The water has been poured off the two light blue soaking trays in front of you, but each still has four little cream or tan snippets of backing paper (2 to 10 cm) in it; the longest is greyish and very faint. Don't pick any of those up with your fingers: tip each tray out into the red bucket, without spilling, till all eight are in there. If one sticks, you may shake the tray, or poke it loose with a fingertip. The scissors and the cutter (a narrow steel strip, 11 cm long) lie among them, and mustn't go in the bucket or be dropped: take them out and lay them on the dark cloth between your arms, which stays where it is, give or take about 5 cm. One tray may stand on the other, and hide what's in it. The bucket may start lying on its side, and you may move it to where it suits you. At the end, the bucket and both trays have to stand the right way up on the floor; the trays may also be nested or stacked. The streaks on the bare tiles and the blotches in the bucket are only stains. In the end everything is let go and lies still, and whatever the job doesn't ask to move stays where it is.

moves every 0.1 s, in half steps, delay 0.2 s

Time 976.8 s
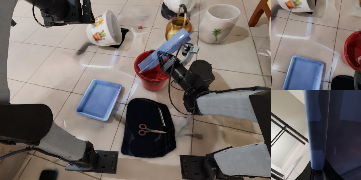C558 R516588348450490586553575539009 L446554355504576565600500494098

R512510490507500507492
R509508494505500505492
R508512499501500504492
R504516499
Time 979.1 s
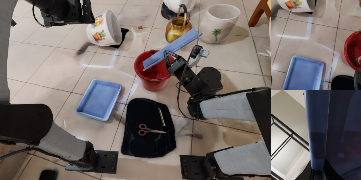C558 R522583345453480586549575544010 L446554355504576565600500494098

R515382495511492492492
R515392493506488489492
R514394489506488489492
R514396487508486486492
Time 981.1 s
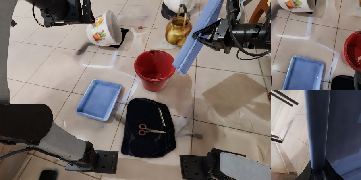C558 R540564338430538561562574525010 L446554355504576565600500494098

R514532473509466468492
R509512484516472475492
R511518484516472473492
R512528476511470472492
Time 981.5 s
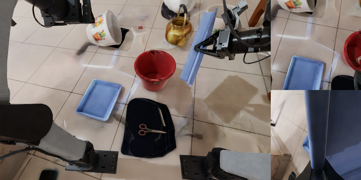C558 R543573333428551547566570526010 L446554355504576565600500494098

R512532476508474474492
R517542479507472470492
R517550471505470469492
R516548473503472471492
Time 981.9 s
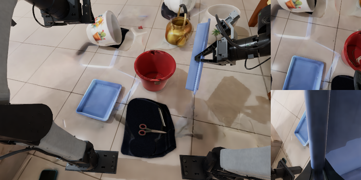C558 R544581328429560537570563533010 L446554355504576565600500494098

R519558472501472469492
R520572466496470468492
R518566466495474474492
R520570466495472472492
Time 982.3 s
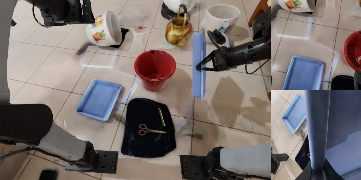C558 R547589324435570528574552542010 L446554355504576565600500494098

R522572466494470468492
R519562472495474472492
R524566475497472470492
R526572475498470468492
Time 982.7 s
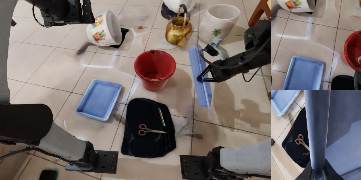C558 R551601320443580518576543549010 L446554355504576565600500494098

R520562476497474472492
R521566472495472470492
R524570473498470466492
R520560476497474472492
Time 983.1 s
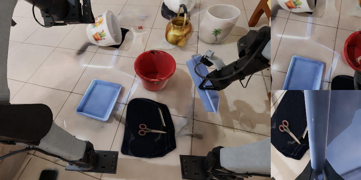C558 R555612317454588512576532557010 L446554355504576565600500494098

R522562474497472470491
R529568479498470466492
R522558478497474470492
R526560475496472468492
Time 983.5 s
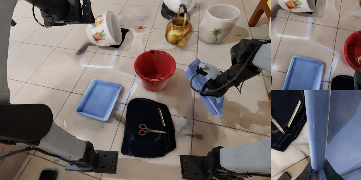C558 R560623315467594509573519566010 L446554355504576565600500494098

R531566478500470465492
R524554477497474470491
R528556475496474468492
R535564480502472463492
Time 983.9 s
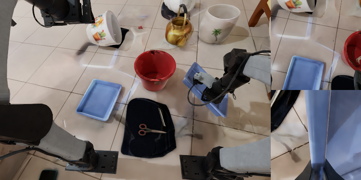C558 R564633313482598508567506574010 L446554355504576565600500494098

R527550479499476470492
R530554472496474468491
R535560482502472465491
R527548481497476472492
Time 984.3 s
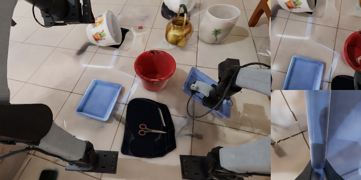C558 R569643312496599511559494581010 L446554355504576565600500494098

R525550471495476470491
R529554483502474467492
R528562477502474467491
R524566465496476468491
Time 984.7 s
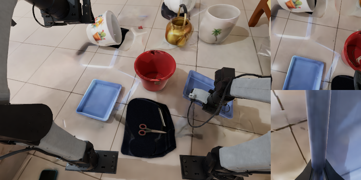C558 R574652311509598517548480585010 L446554355504576565600500494098

R522560466495478472491
R519550470495480474491
R514534475495484481491
R513528479495488485491
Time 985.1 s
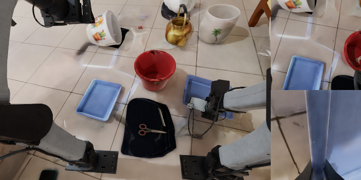C558 R578662309521595525536469588010 L446554355504576565600500494098

R512526486496492487491
R510526488496492489491
R505520485494494491491
R504516489495496493491
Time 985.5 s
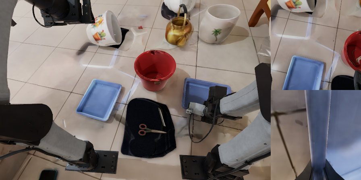C558 R580667308525593528528466590010 L446554355504576565600500494098

R505516493497498494491
R508518497499498494491
R505514491497498494491
R504510489495500495491
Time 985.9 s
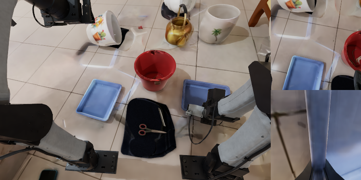C558 R580670308526592529525464590010 L446554355504576565600500494098

R505508493495500495491
R506506497
R504504497
R504502499500500498537
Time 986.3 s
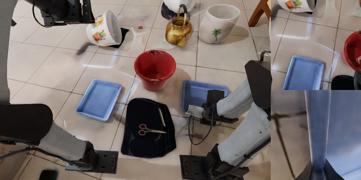C558 R581672308527592529524464590010 L446554355504576565600500494098

R502502500500500498537
R501504496498500498523
R500506490
R501504492
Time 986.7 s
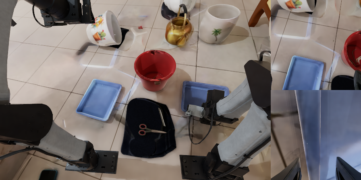C558 R581671309528591531524462590045 L446554355504576565600500494098

R501502494
R501502494
hold
hold
